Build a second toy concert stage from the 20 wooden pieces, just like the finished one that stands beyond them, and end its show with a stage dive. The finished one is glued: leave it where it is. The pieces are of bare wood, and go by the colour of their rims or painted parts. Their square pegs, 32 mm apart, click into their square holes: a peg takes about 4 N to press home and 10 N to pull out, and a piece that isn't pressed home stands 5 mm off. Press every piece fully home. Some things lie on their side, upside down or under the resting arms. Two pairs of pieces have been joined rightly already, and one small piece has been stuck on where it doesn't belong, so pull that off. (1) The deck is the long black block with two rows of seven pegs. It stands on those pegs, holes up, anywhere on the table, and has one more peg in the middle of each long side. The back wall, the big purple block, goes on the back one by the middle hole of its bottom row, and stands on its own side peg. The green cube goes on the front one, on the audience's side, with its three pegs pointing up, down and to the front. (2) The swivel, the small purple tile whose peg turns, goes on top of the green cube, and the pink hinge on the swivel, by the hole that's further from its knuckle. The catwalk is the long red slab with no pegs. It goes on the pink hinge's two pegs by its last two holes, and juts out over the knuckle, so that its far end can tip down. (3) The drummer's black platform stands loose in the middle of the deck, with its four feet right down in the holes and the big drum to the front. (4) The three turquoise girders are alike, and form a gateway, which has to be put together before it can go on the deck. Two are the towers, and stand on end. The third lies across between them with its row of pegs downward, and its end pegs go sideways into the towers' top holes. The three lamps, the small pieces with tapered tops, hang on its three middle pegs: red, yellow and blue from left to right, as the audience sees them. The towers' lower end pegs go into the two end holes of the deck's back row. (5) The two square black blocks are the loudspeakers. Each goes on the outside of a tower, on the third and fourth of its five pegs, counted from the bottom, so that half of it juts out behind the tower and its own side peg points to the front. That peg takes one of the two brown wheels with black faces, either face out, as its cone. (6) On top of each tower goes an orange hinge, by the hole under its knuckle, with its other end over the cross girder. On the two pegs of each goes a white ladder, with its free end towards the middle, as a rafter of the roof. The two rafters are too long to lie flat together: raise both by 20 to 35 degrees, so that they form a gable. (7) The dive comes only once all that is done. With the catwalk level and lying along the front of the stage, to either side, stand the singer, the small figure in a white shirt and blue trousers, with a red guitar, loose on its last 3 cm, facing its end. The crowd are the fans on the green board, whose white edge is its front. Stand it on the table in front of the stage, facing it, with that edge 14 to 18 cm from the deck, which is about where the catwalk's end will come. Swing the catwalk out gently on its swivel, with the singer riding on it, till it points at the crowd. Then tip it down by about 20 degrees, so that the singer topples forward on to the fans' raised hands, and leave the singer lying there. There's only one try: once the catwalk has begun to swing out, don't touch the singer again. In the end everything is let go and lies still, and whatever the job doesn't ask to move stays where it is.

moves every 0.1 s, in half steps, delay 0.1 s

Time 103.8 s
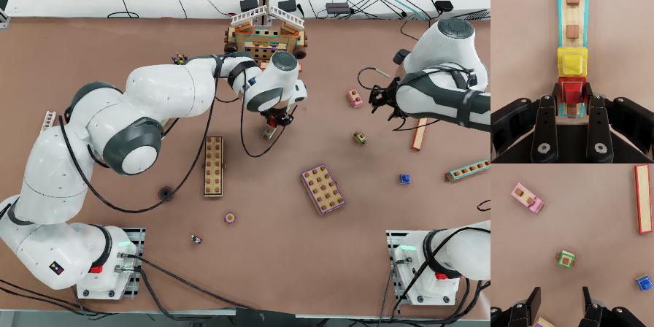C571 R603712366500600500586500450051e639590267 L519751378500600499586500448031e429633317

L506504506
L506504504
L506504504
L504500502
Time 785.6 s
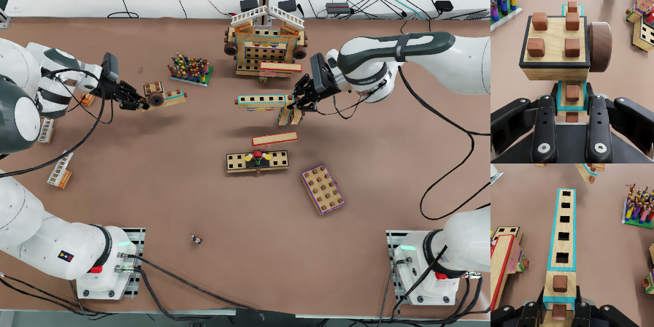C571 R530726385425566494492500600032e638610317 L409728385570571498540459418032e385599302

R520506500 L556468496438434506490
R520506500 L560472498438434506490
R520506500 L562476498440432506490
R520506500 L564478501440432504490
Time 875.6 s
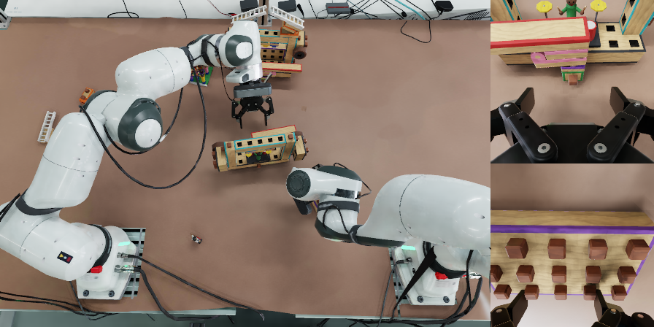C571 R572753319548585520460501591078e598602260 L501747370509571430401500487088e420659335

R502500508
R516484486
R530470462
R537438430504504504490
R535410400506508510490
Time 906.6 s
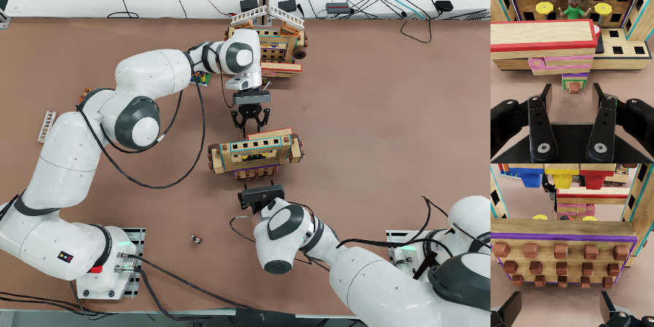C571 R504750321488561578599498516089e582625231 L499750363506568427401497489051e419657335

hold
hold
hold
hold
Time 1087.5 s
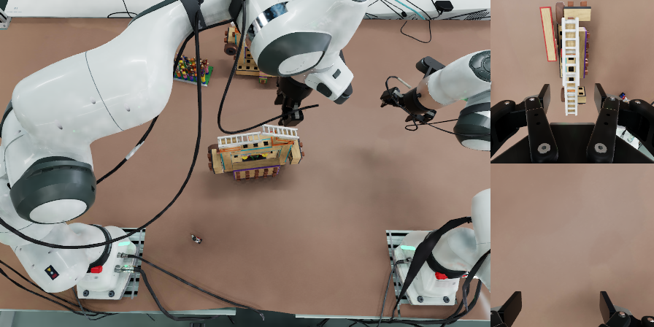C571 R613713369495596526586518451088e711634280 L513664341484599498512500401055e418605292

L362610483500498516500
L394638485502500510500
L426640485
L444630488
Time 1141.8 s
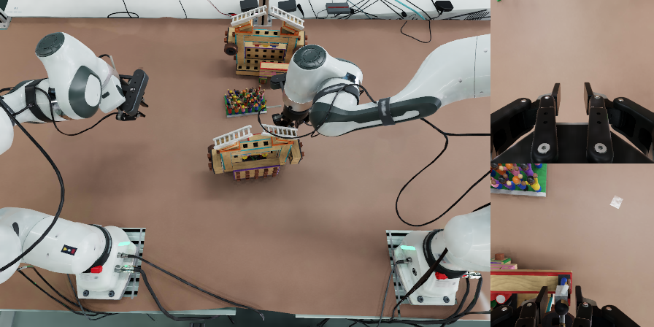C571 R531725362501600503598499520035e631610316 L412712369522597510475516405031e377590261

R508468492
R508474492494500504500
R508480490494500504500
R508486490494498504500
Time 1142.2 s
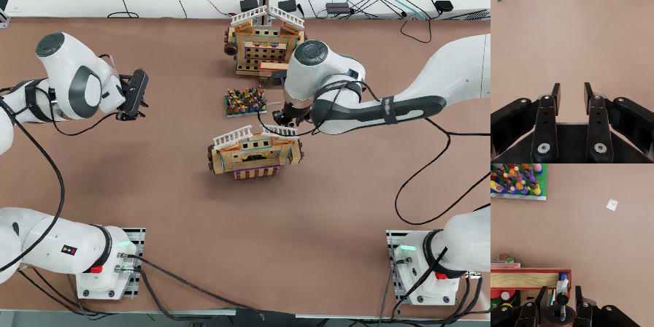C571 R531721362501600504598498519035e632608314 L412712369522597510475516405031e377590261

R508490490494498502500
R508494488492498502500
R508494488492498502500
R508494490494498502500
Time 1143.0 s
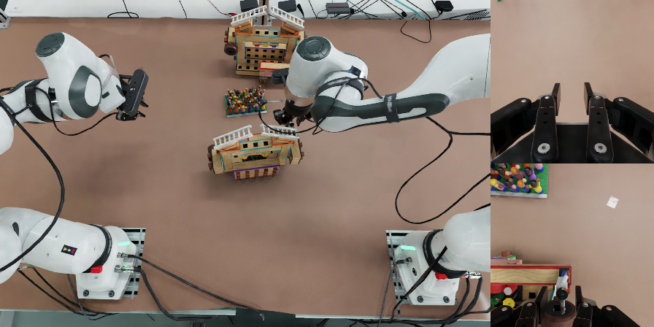C571 R532719361500600502598500519035e632607313 L412712369522597510475516405031e377590261

R504502496
R504504496
R502504498
hold
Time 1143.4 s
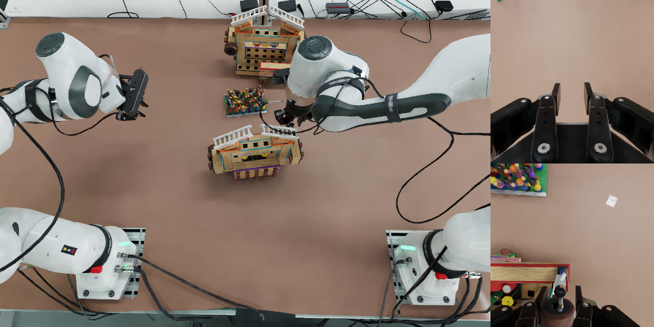C571 R533719361500600501598500520035e633607313 L412712369522597510475516405031e377590261

hold
hold
hold
hold
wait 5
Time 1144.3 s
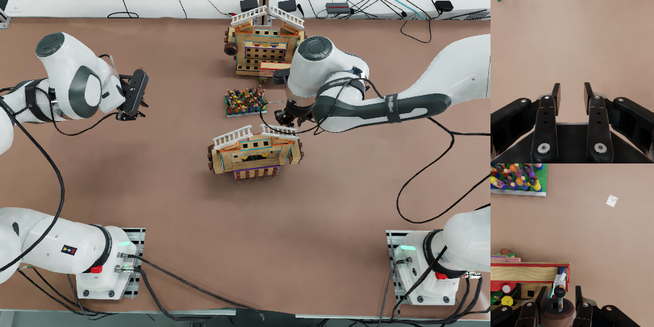C571 R533719361500600501598500520035e633607313 L412712369522597510475516405031e377590261

hold
R500488504
R498474508
R494458514
R488446518498500498500
R470446516490504490500
R452448512484506484500
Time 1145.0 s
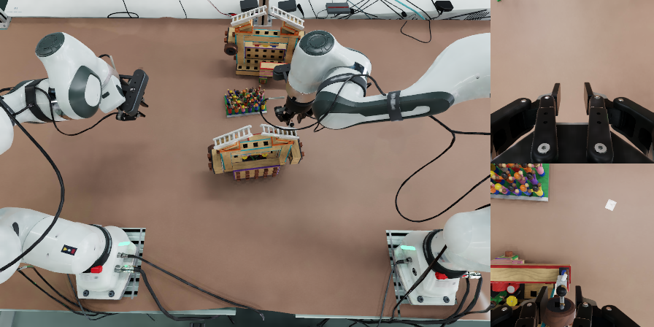C571 R532714363501600502598499519035e631607312 L412712369522597510475516405031e377590261

R420470497476510474500
R392496485468516470500
R372540467460522464500
R368576457456524464500
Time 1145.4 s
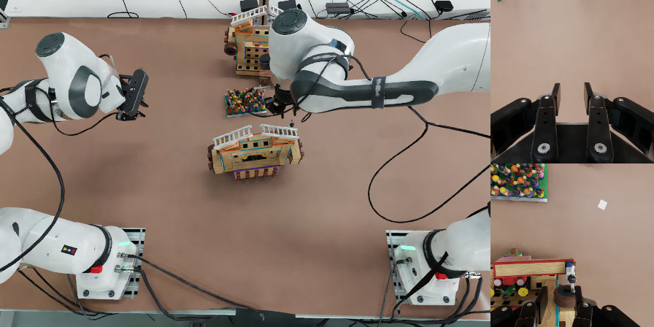C571 R525704362513599497598488516035e621611314 L412712369522597510475516405031e377590261

R400592469462522472500
R430612475466522474500
R460620482470520474500
R484612486478518478500
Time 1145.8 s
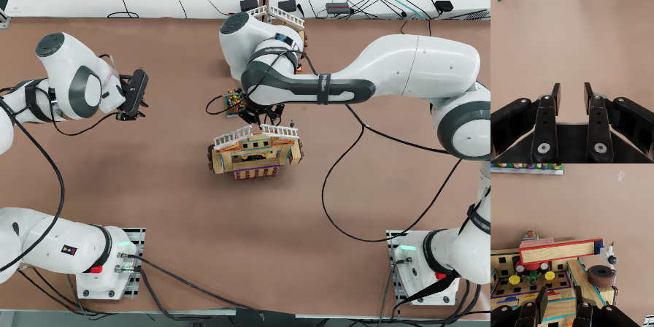C571 R510712354526594479596477513035e599630320 L412712369522597510475516405031e377590261

R492608484486516482500
R502596482492512486500
R512584484494508486500
R514572488498508488500
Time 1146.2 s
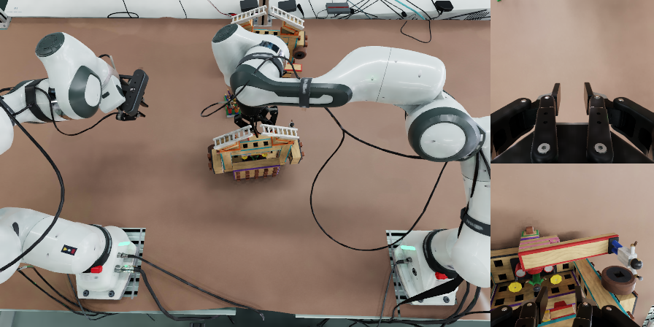C571 R508721352528592473596474511035e594639322 L412712369522597510475516405031e377590261

R514568490500506490500
R514562490500506490500
R514558492500506490500
R516554494500506490500
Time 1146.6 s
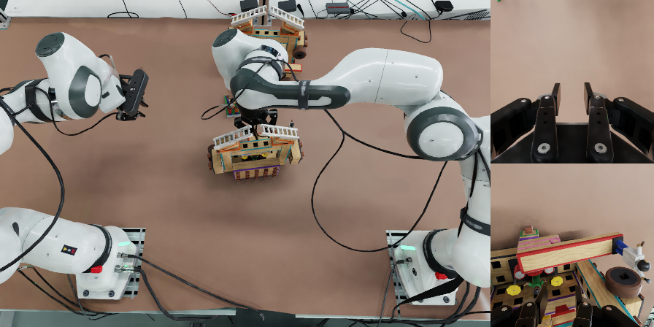C571 R508723351528592472596474510035e594640322 L412712369522597510475516405031e377590261

R514552496500506490500
R514550496500506490500
R514550496500506490500
R512546498500504492500
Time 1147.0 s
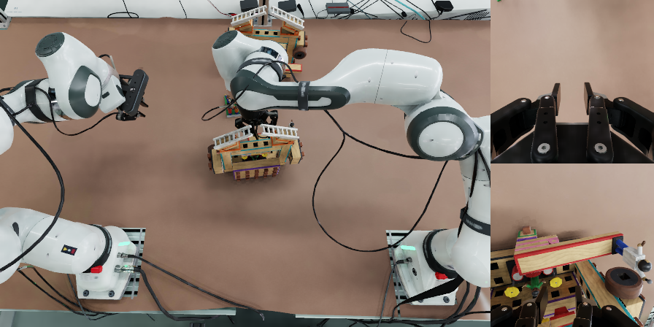C571 R509724351529591472596472509035e594640322 L412712369522597510475516405031e377590261

R506536500
R502520504
R498506504
R496494504
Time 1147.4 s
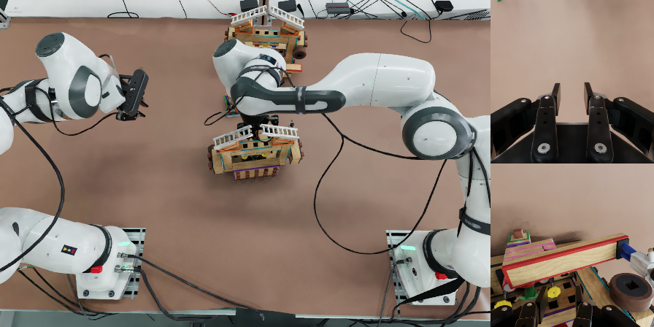C571 R511730350532590471595469508035e593643323 L412712369522597510475516405031e377590261

R496488504
R496488502
R496490502
R498492500
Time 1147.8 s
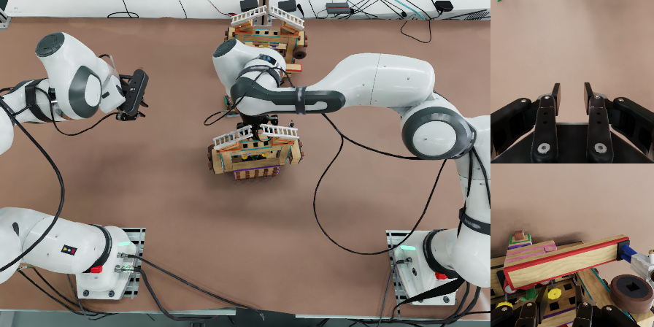C571 R510730351531591472595470508035e593643323 L412712369522597510475516405031e377590261

R502494500
R502496500
R504498500
R504498498
R504498498
hold
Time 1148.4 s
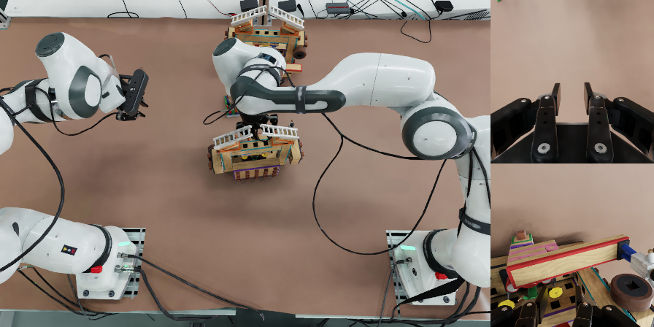C571 R510729351531591472595470508035e593643323 L412712369522597510475516405031e377590261

hold
R502498500500500500465
R502498502500500500465
R502498502500500500466
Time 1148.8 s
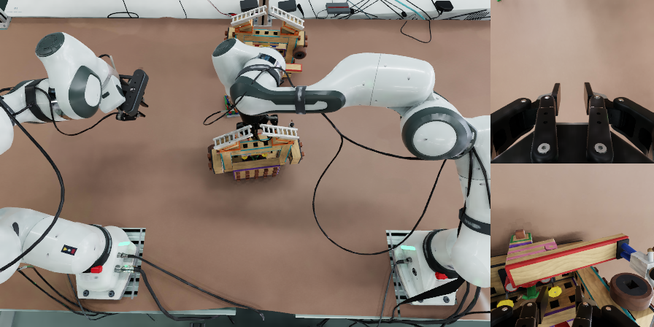C571 R510729351531591472595470508018e593643323 L412712369522597510475516405031e377590261

R502500502500500500482
hold
hold
hold
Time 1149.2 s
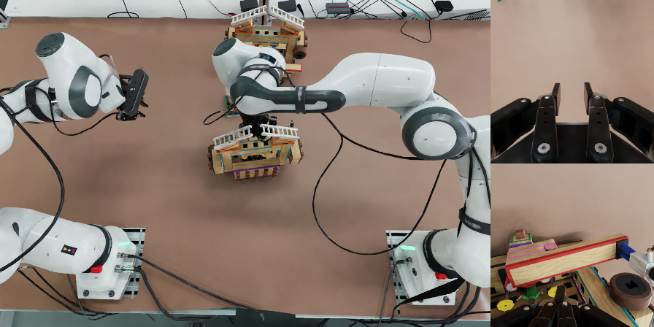C571 R510729351531591472595469508000e593643323 L412712369522597510475516405031e377590261

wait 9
R502506496
R506514492
R508522490
R510530488
R510532488
R510530490
R508526490
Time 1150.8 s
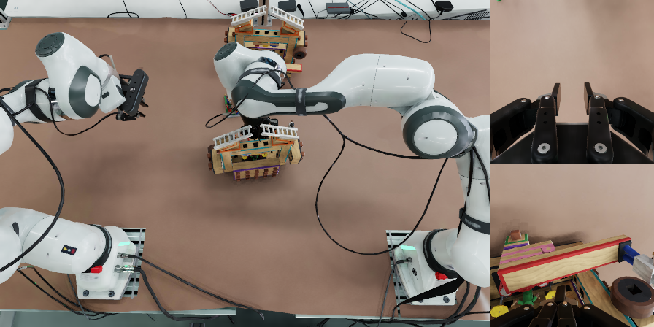C571 R512733350532590471595469509000e594643324 L412712369522597510475516405031e377590261

R506520492
R504514494
R502510496
R500508496
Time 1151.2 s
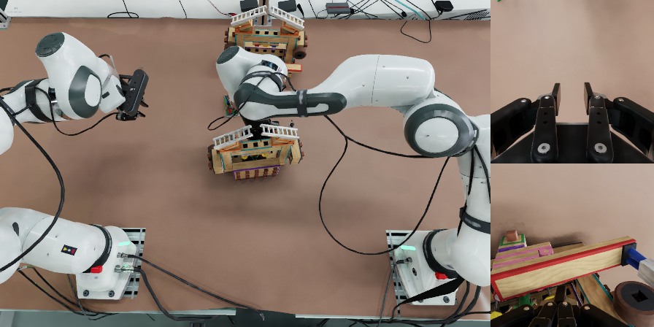C571 R513735349532590471595469509000e595643325 L412712369522597510475516405031e377590261

R500506496
R500506496
R500506498
R500504498
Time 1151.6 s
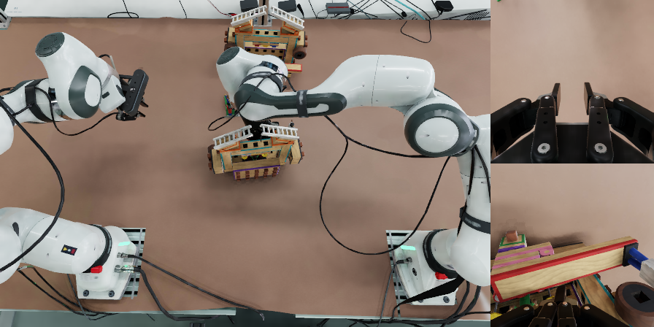C571 R512736349532590471595469508000e595643325 L412712369522597510475516405031e377590261

hold
hold
hold
hold
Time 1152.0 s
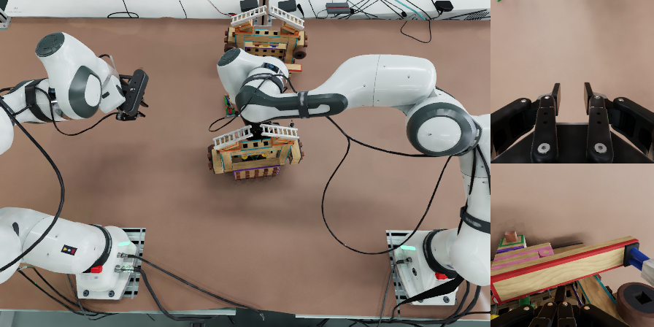C571 R513736349531591472595469508000e596642325 L412712369522597510475516405031e377590261

R498498502
R498500504
R498500504
R498500506
R498500508
R498500508500500502500
R500500510500500504500
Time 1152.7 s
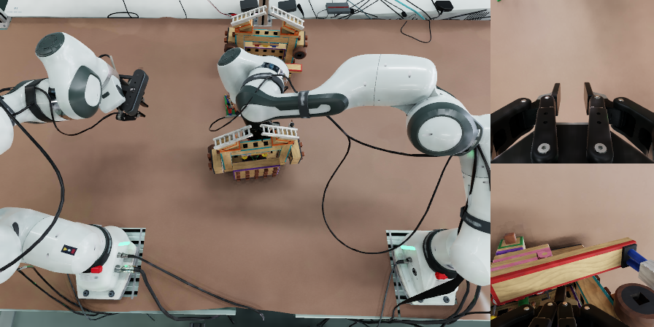C571 R513736350531591472595469507000e596642325 L412712369522597510475516405031e377590261

R500500510
R502498510500500506500
R502498510500498506500
R504498508500498506500
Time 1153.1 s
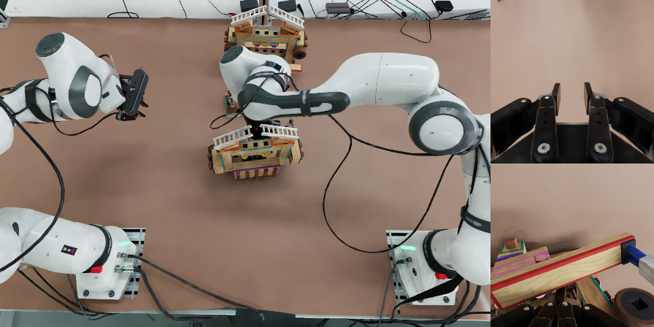C571 R513736351530591473595471506000e597641326 L412712369522597510475516405031e377590261

R504498508500498506500
R502498508500498506500
R502498508500496506500
R502498508500496506500
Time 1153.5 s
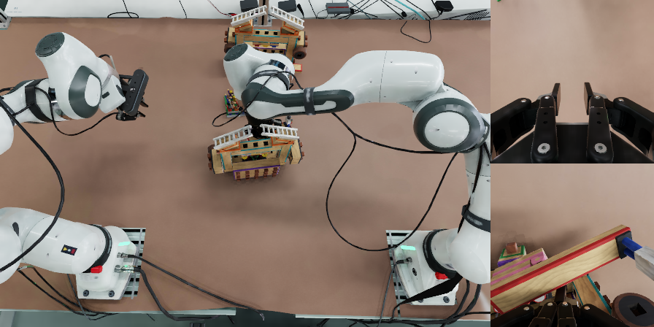C571 R513736353527592473596473505000e599640326 L412712369522597510475516405031e377590261

R502498508500496506500
R502498510500496506500
R500496510500496506500
R500496512500496508500
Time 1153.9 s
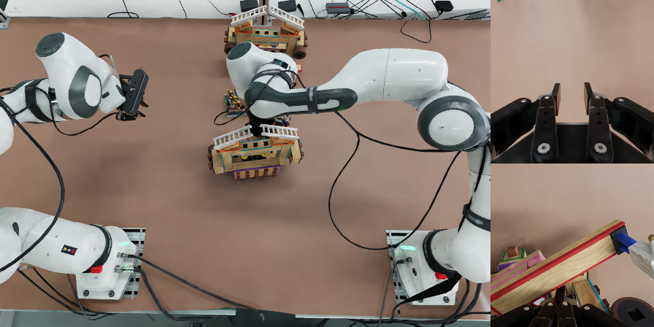C571 R514736354525593474597475504000e601639327 L412712369522597510475516405031e377590261

R500496512500496508500
R500496512500494508500
R500496512500494506500
R498496510500494506500
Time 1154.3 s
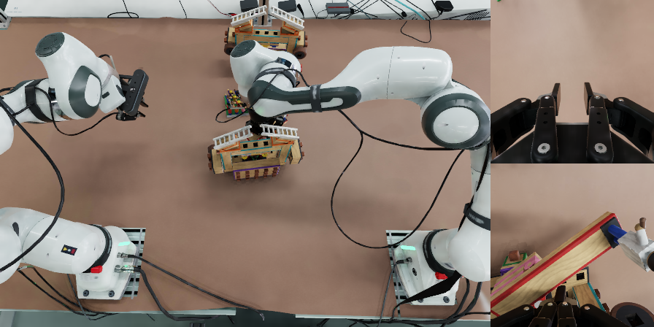C571 R514736356523594475597477504000e602638327 L412712369522597510475516405031e377590261

R496496510500494506500
R496498512500494508500
R496496512500496508500
R496496512500496508500
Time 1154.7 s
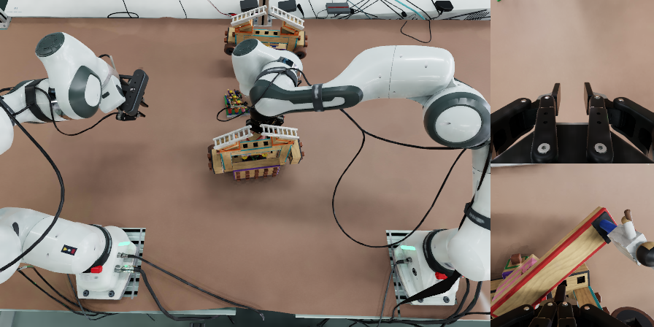C571 R514736357521595476598479503000e603638328 L412712369522597510475516405031e377590261

R496496512500496506500
R494496512500494506500
R494496512500494506500
R492496512500494506500
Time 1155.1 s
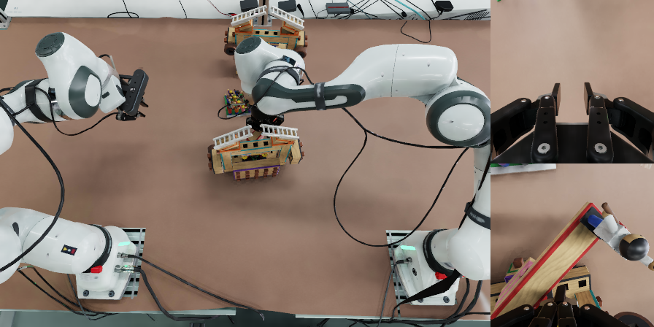C571 R513736359519596477598482503000e605637328 L412712369522597510475516405031e377590261

R494496512500494506500
R494496510500496506500
R494496510500496506500
R494496508500496506500
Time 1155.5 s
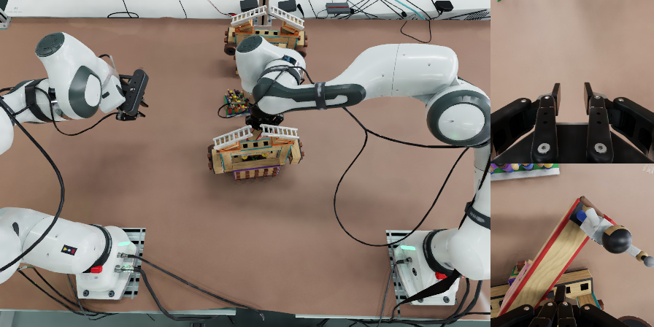C571 R513736361517596478599483503000e605637328 L412712369522597510475516405031e377590261

R494496508500494506500
R496496506500494506500
R496496506498494504500
R496496506498496504500
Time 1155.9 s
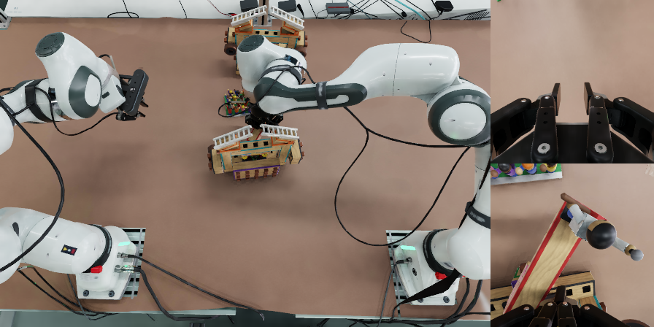C571 R512736361515596478599485503000e605637328 L412712369522597510475516405031e377590261

R496496506498496504500
R496496506498496504500
R496496504498496504500
R496496504498494504500
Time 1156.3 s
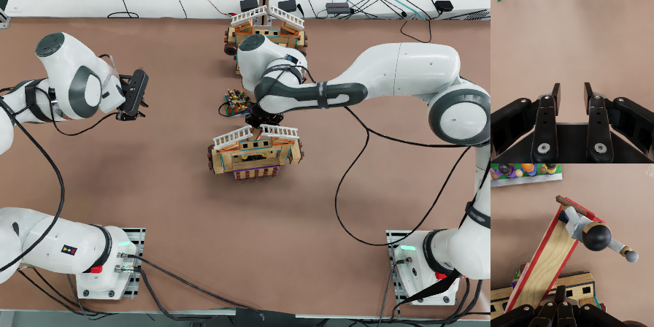C571 R512736362515597478599485502000e606637329 L412712369522597510475516405031e377590261

R494496502498494504500
R496496502
R496498500
hold
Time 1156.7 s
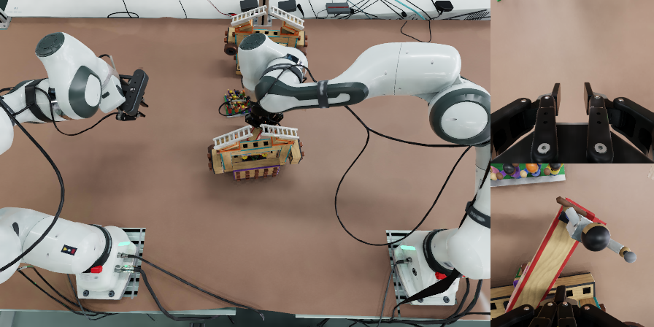C571 R512736362514597478599487505000e606637329 L412712369522597510475516405031e377590261

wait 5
R498502502
R496502502
R496502504
R494502506500502502500
R492502508
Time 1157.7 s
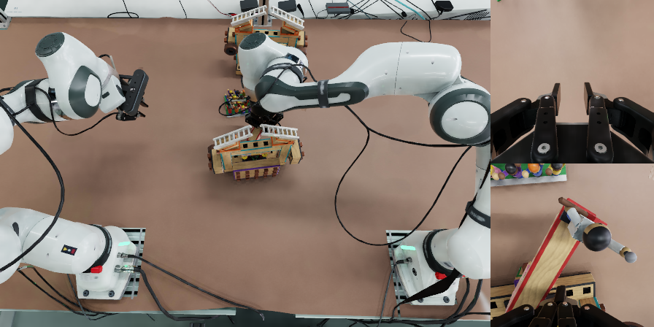C571 R512736362514597478599487505000e606637329 L412712369522597510475516405031e377590261

R490502510502502504500
R490502510
R490502512
R492502510502500504500
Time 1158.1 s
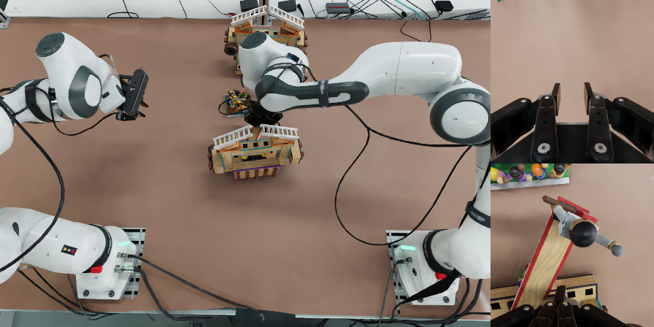C571 R511735363512597479599488505000e606637329 L412712369522597510475516405031e377590261

R490502512
R490502512502500504500
R490502512
R490502512502500504500
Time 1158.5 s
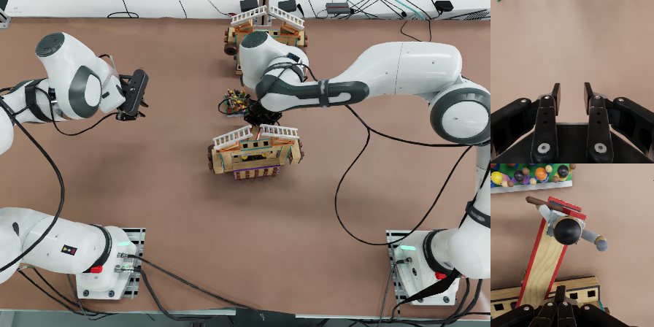C571 R510735364511597480599490505000e606637329 L412712369522597510475516405031e377590261

R488502512
R488504512502502506500
R488504512
R488504512
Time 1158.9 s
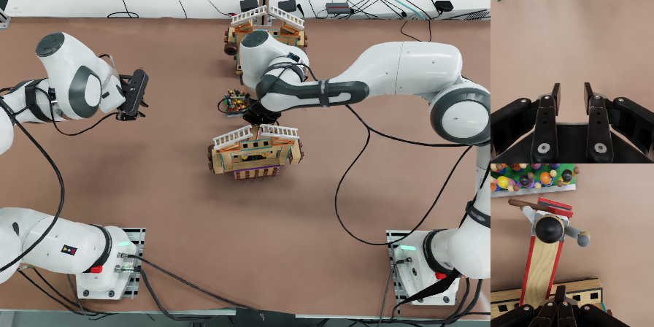C571 R509735365509598481600492504000e607637329 L412712369522597510475516405031e377590261

R488504508502500504500
R486504508
R486504508502500504500
R486506508
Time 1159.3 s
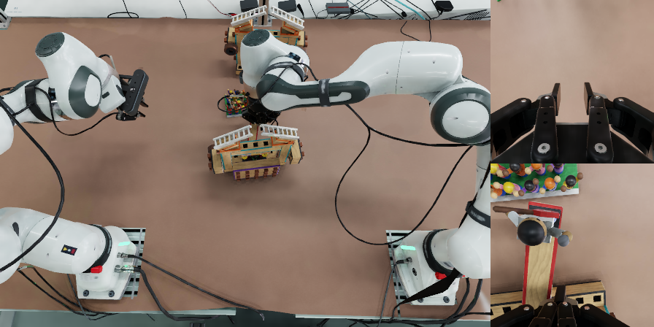C571 R508735366507598482600494504000e607637329 L412712369522597510475516405031e377590261

R486506506502500504500
R486506506
R486506506500500504500
R486506504500500504500
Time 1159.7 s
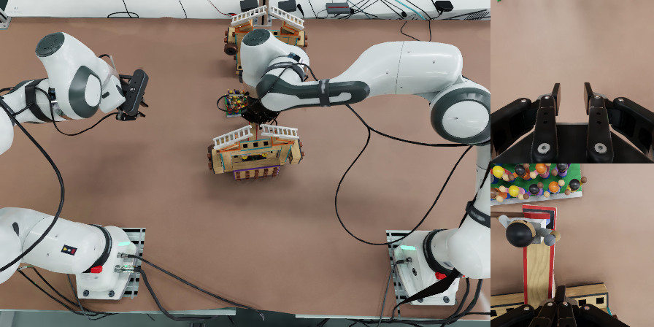C571 R507735367506598482600495504000e607637329 L412712369522597510475516405031e377590261

R486506504
R488506504
R490508504500500504500
R490508504
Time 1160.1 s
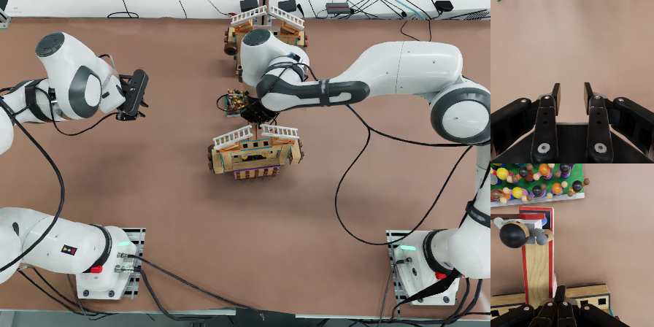C571 R506735367505598483600496504000e607637329 L412712369522597510475516405031e377590261

R490508502
R492508502
R494508500
R494508500
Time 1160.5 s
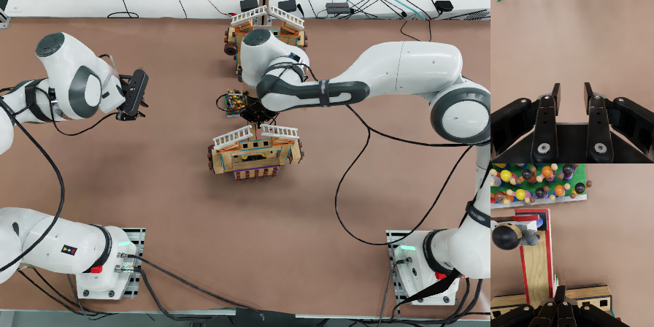C571 R505735367504599483600497504000e607637329 L412712369522597510475516405031e377590261

R494506500
R496502502
R496498502
R498496502
